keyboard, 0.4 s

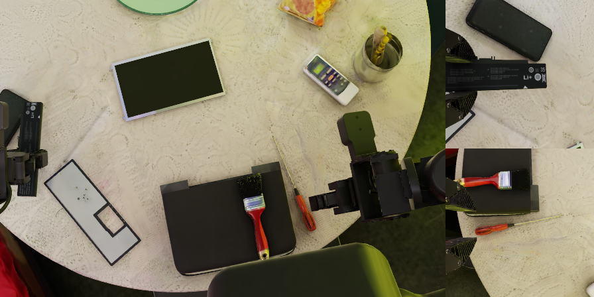R 196 1054 60, -20 98 -4, 96 20 18, 35. L -402 1149 160, 1 95 31, 100 0 -2, 37. Camera 1223, 0 99 15, 100 0 0

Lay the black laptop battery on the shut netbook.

L> d75 r20 s33 x12
